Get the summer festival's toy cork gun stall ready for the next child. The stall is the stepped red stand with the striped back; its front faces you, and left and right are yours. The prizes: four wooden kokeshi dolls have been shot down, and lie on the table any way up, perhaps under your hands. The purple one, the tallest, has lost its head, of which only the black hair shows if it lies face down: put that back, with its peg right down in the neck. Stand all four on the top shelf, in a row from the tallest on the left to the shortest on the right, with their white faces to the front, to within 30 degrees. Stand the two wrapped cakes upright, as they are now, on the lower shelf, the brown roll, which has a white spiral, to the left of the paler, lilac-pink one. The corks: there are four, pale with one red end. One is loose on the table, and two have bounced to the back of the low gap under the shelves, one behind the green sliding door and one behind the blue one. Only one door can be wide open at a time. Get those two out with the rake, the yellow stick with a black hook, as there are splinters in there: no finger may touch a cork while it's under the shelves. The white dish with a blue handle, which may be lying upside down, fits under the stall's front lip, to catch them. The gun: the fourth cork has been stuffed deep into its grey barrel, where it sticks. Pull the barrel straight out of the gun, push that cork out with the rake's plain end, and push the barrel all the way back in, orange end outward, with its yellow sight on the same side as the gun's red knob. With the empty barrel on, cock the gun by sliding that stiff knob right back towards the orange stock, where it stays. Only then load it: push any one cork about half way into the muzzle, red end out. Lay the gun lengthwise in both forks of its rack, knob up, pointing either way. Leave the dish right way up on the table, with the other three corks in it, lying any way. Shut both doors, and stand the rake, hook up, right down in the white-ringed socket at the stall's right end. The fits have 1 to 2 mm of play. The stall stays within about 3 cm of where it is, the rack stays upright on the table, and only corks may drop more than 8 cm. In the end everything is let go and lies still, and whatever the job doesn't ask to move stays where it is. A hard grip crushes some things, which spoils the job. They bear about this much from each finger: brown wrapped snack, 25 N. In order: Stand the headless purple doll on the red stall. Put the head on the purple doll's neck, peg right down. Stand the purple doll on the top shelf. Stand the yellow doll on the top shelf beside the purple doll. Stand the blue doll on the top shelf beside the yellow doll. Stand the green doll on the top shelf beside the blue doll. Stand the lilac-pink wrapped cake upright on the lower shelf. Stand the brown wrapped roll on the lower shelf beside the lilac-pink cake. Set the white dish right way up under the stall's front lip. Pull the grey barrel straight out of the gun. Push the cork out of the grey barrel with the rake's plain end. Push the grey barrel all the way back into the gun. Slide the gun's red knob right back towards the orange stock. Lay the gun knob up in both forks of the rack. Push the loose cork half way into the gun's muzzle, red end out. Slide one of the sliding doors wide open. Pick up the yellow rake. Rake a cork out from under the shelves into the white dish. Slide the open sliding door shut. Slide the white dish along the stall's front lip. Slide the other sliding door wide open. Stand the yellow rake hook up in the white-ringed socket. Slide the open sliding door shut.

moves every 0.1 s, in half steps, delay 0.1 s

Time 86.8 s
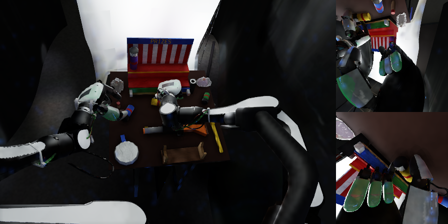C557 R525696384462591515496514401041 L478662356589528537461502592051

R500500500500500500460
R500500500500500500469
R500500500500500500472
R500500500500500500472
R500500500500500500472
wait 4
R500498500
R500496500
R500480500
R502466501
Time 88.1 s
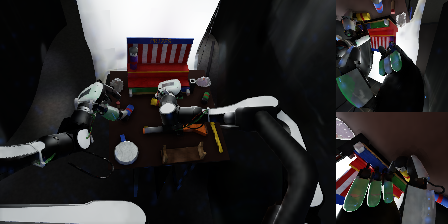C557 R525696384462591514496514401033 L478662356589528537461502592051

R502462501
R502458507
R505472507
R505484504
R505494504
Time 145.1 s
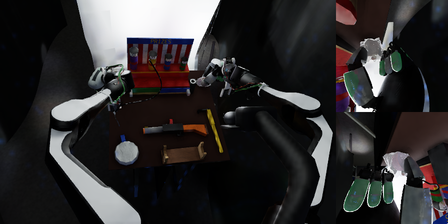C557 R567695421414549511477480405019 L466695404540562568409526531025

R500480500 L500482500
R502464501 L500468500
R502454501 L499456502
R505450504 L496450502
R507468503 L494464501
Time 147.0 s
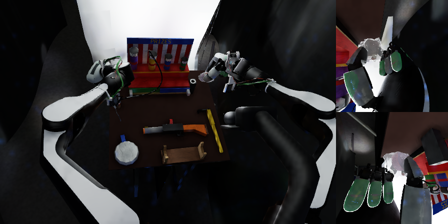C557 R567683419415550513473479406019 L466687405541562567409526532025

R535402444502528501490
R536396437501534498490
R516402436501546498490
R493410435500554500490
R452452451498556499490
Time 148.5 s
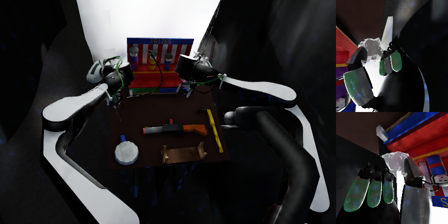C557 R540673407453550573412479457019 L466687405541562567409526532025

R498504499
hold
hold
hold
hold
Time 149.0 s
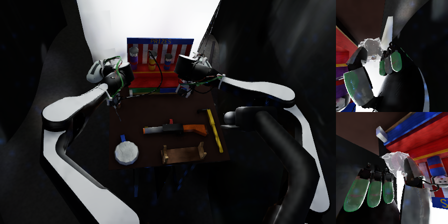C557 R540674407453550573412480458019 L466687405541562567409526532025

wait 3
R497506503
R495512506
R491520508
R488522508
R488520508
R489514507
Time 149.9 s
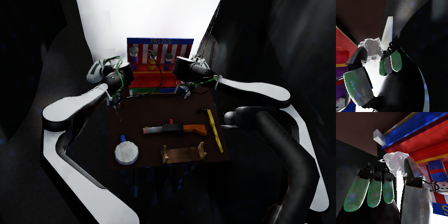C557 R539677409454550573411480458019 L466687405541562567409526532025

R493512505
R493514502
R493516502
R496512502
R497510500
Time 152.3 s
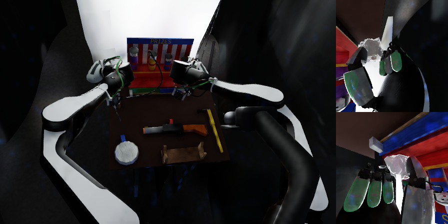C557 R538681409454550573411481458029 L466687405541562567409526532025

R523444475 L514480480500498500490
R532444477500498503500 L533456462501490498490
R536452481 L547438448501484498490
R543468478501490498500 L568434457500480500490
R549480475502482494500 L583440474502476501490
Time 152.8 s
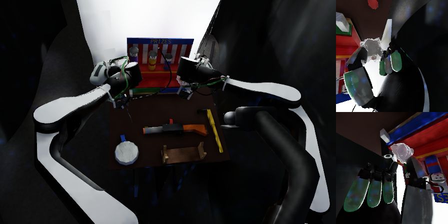C557 R541671403451550572413480455029 L472679397535562570406526523025

R566486463503470487500 L583468508502478501490
R581486455504462483500 L580492534500484500490
R577488459505470484500 L560508541501490498490
R568490470504480488500 L540510533501494498490
R543492486502490494500 L523508516
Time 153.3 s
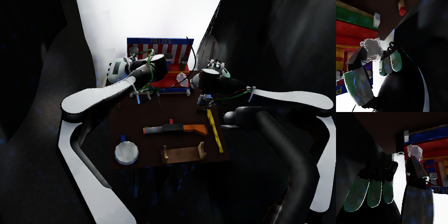C557 R553668395440554559426490433029 L485674400523561576404526509025

R522494495 L509502508
R510496500 L503500503
R503496500 L502500501
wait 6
L503506503
L506512505
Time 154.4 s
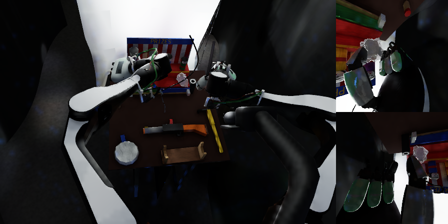C557 R557668393439555557428492431029 L487674401522561576404526507025

L509518508
L512518510
L512518510
L512514507
L511514506
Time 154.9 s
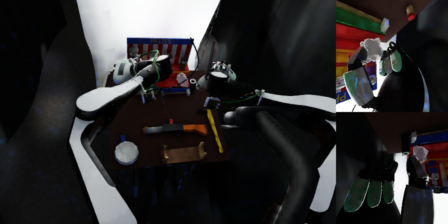C557 R557668393439555557428492431029 L488678403522562576404526507025

L508512506
L508512506
L505510507
L503508505
L503508505
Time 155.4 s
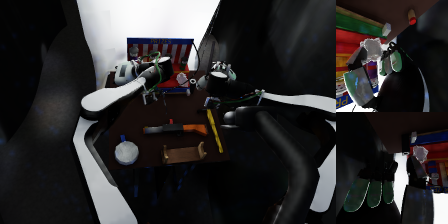C557 R557668393439555557428492431029 L489680403521562575404526506025

L503508505
L503508505
L503506505
L503506505
L503508505
L503506505
L503506505
R500500500500500500540 L502506504501502498520
R500500500500500500540 L500504503500502500520
R500500500500500500540 L502502501500502500516
R500500500500500500540 L500498497500500500509
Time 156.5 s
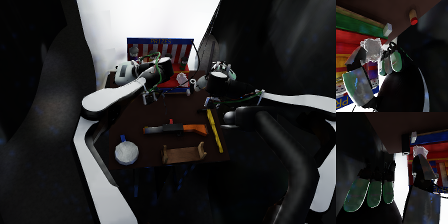C557 R557668393439555557428492431056 L489681403522562576404526507030

R500500500500500500531 L500496497500498500507
R500500500500500500521 L498498499500500500505
R500500500500500500512 L498492496500500500505
R500500500500500500508 L499486494
R489500491503488500506 L496470486
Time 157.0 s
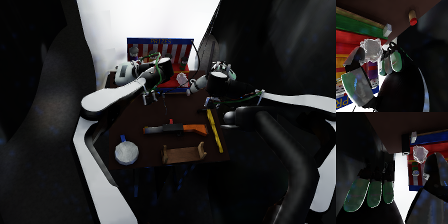C557 R557668393439555557428492431086 L489680403522562575404526507033

R480498481506474499505 L492454478501502498500
R457498460508452499500 L484450472503504497500
R446500446510436498500 L476452470501506496500
R438502434511426496500 L476464475502508494500
R437504431512426494500 L481474482505512491500
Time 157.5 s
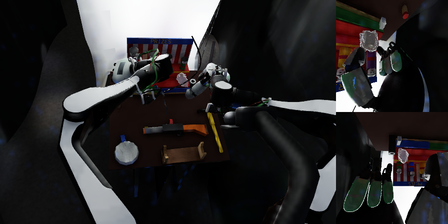C557 R547667386423553536456498410088 L489671398526561575405528511034

R437508431512426492500 L490476481512526482500
R436510430512426489500 L495472481517538475500
R431512429512426489500 L491466472524546468500
R429514429512426489500 L485462467526550465500
R429518429514426489500 L483460461527550463500
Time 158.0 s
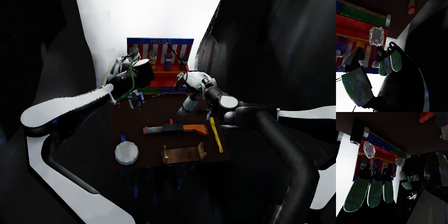C557 R533668372418558496511510401088 L491665394553546571416539537034

R429520429514426489500 L480462458529550464500
R427524428513424487500 L483466458528550466500
R423524427513424487500 L483470458528548469500
R425526431519432487500 L487474459527548470500
R423528430523436488500 L492478460527552473500
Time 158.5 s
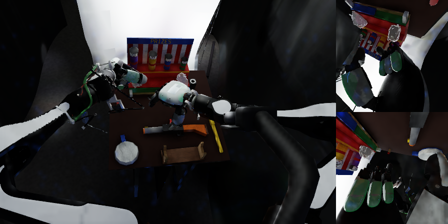C557 R515672355443570458572518432088 L494656384591507540461545580034

R421532426519424487500 L495484462526554475500
R421532426514412483500 L499490463526556475500
R426536432518414481500 L505496463526556475500
R417528430516426490500 L510500462526558475500
R416530419510430490500 L515506466526556475500
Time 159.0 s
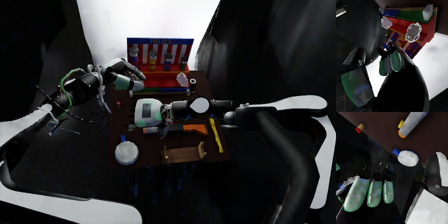C557 R500680341485585450599511490088 L495652375598482496509529595034

R419534419517426485500 L515512471526550477500
R434526436516442487500 L516516480518536484500
R447520452512458492500 L519514487512526489500
R468510469505478497500 L513510493505514494500
R484504485501490498500 L507506498503506497500
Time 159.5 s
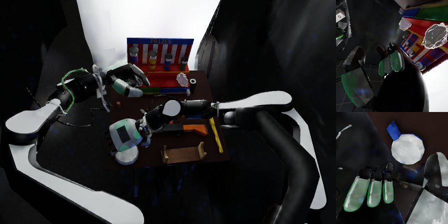C557 R487687328514590460594501535088 L497653370588472462542510590034

R494500495 L503502500
R496498499
R496498499
R497498497
hold
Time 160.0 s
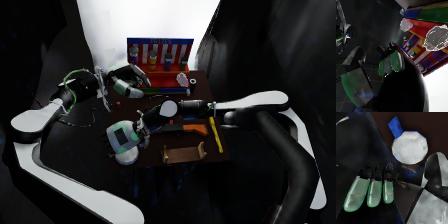C557 R486687327516591461593500537088 L497654370588472461543510590034

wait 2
R499510502
R496518505500502500500
R496530505
R496536502
R497534500
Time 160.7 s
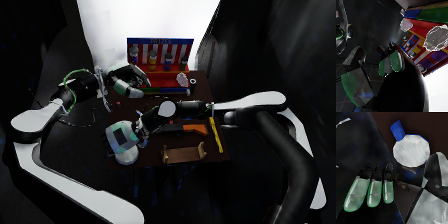C557 R485689329515591462593500537088 L497654370588472461543509590034

R498528499
R498522499
R500520497
R501520498
R501514498
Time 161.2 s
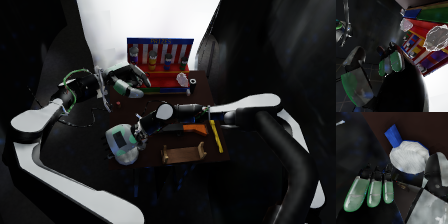C557 R485694329515591461593500537088 L497654370588472461543509590034

R501514498
R500514500
R501512498
R501508498
R501504498
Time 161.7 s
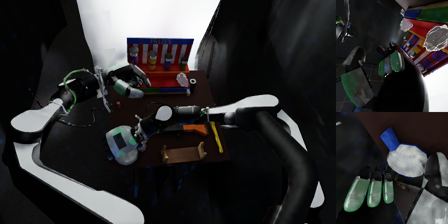C557 R485697329515591461593500537088 L497654370588472461543509590034

hold
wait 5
R502502501498502499460 L500500500500500500496
R500502500498502499460
R500502500500500500460
R498502499500500500460
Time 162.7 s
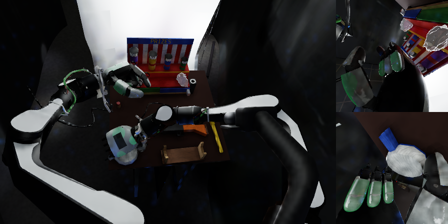C557 R485697329515591460593500536085 L497654370588472461543509590034

R498500499500500500460
hold
R500484497
R498470499
R499456504
R499446504
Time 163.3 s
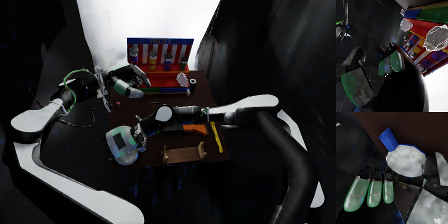C557 R485696328516590460593499536085 L497654370588472461543509590034

R506454515508496509490
R512468520510492516490
R524476525512490523490 L493512489490498497500
R533476529516488528490 L486526479481496492500
R542476531516486531490 L472552459462494487500
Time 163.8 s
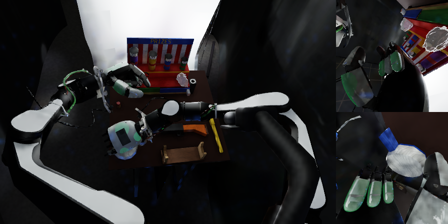C557 R485687331505595470589509544085 L496654369587468463542511590034

R546476532516486534490 L461570443447492483500
R549472537518482538490 L466568447456494488500
R554470541522480543490 L474554456468496492500
R556466545524476550490 L488526477482498493500
R558466552526476554490 L498512490491500498500
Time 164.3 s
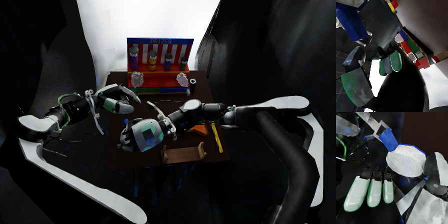C557 R492680336474596489571527565085 L489667360584450481540535585034

R560468553528474554490 L503504497
R557466554530474555490
R544474544523480542490 L500502497
R529480534514486530490
R511488512506492515490
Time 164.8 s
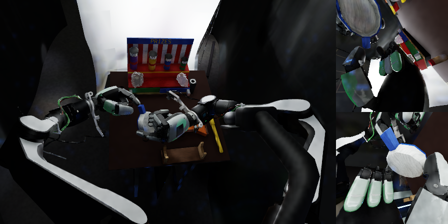C557 R503674347440580502545532583085 L489667359584448482541536584034

R502492501501496506490
R498494499
R500492500
R502494501
R502494501
R502494501
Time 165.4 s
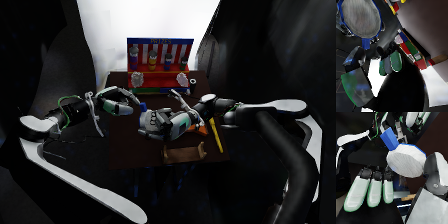C557 R504672348435576502540533585085 L489667359584448482540536584034

R502496501
hold
L510494498
L517488495497500497500
L521486494
L521486496
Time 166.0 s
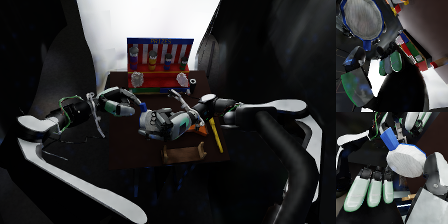C557 R504672348435576501540533586085 L491666358583448482541537583034

L518486497498502499500
L515488497
L513490500
L513490500
L514490499
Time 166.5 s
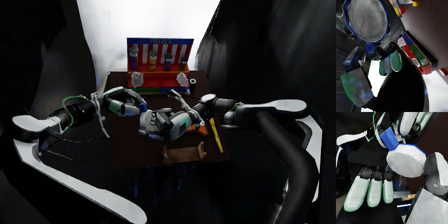C557 R504672348435576501540533586085 L495664357583447482542538582034

L513492497
L506494499
L502496501
hold
hold
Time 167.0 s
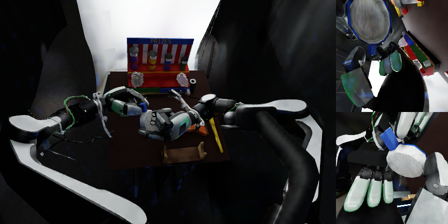C557 R504672348435576501540533586085 L497663356583447482542538582034

hold
L500498503500500500467
L500500500500500500467
L500500500500500500479
L500500500500500500490
L500500500500500500490
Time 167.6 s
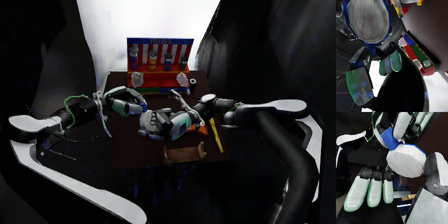C557 R504672348435576501540533586085 L497663357583447482542538582015

L500500500500500500490
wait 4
R500500500500500500514
R500500500500498500513
R500500500500500500511
R498500499500500503506
R498500499500500500505
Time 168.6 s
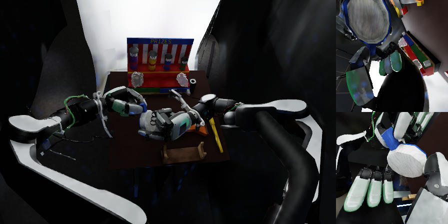C557 R504672348434575501539533586087 L497663357583447482542538582015

hold
hold
hold
hold
R508496496
R518490494
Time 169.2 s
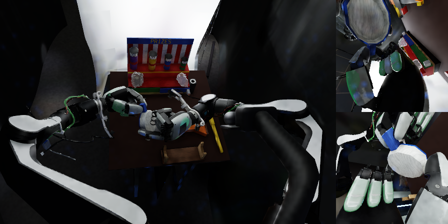C557 R504672348434575501540533586088 L497663357583447482542538582015

R536482493
R550476492
R555484498501502496500 L499492502509502505490
R553494504500502490500 L500484503520504511490
R577518519500506474500 L502470507538506520490
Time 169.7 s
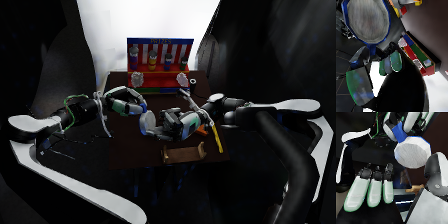C557 R512668346435576501539533586088 L497663357584450479542536583015

R601536531502510460500 L502460510551508529490
R627546544502514450500 L500458513559508532490
R637548550503518446500 L499462514560508534490
R639546548504518447500 L500472513558510534490
R637546547504516447500 L501480511556510535490
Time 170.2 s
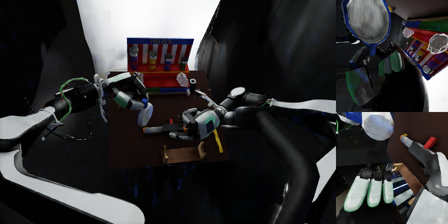C557 R537679352467594502555517582088 L498657358590490457544507590015

R606534537503512458500 L504490511556512535490
R577522529503510471500 L505496509555512537490
R538508520503506487500 L508508509554514538490
R515502510 L508514509553514540490
R502498504 L509526508550518540490
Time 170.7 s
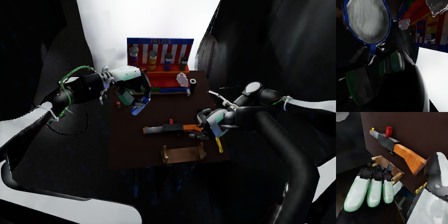C557 R555686357493600504562501578088 L499659361578543455556482581015

L511536506548520542490
L512550504546522545490
L515556504543524545490
L516568503539530547490
L519578502536532547490
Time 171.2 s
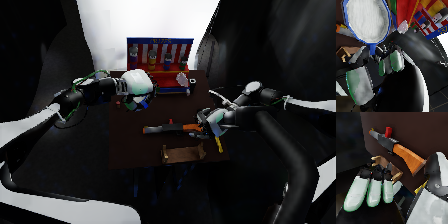C557 R555686357494600504563501578088 L499670364545585472577478560015

L519590502533534545490
L520598501530536545490
L520586498521530535490
L518568497512522523490
L513536497505510509490
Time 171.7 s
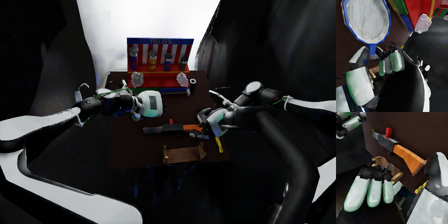C557 R555686357494600505563500578088 L501690365506599490594497533015

L506514499
L503504500
hold
hold
hold
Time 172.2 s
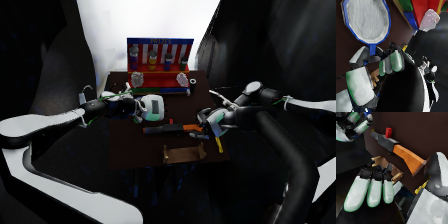C557 R555686357494600505563500578088 L502693365504600492595499530015

R500500500500500500460 L500504503500502503490
R500500500500500500460 L501508506
R500500500500500500460 L501514506500504503490
R500500500500500500460 L501518506
R500500500500500500460 L501516506500504500490
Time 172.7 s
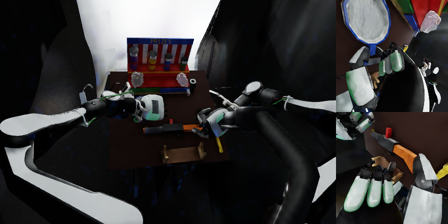C557 R555686357494600505563500578055 L501694366502600492595501530015

R500500500500500500461 L502514507500504500490
R500500500500500500475 L504510508
R500500500500500500490 L502508510
L502504510
L501502506
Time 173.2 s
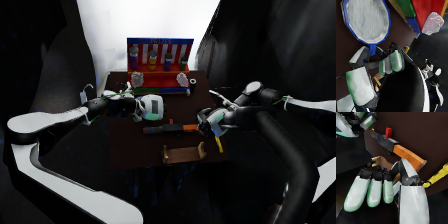C557 R555686357494600505563500578000 L501697368501600493596501528015

hold
hold
hold
L501500506
L498500512
L500502510
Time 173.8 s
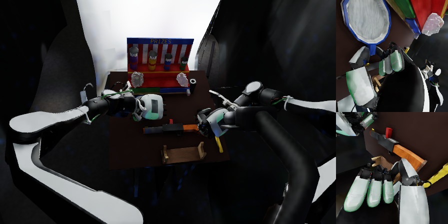C557 R555686357494600505563500578000 L501697369501600493596501527015

L500502510
L500500513
L499500517
L499500517
L500500516
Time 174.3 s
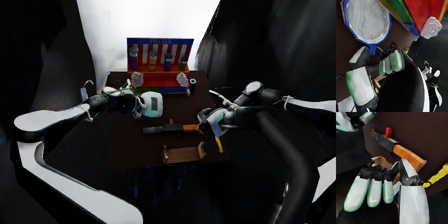C557 R555686357494600505563500578000 L501698372501600492596501527015

L500500516
L500500516
L501500511
L501500506
hold
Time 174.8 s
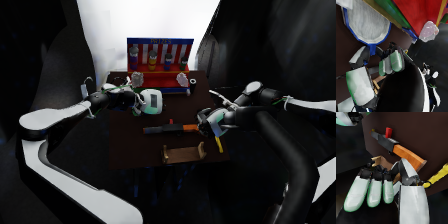C557 R555686357494600505563500578000 L500698375501600492596501527015

hold
hold
L502500501500502500534
L502500501500502500534
L502500501500500500525
L501498498500500500515
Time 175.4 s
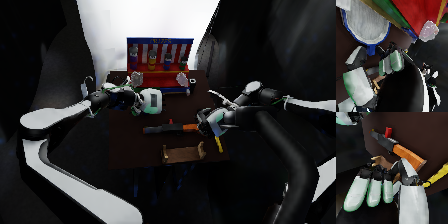C557 R555686357494600505563500578000 L501698375501600492596501527029

L498498499500500500510
L498500499500500500507
L498500499500500500506
L498500499499500502505
hold
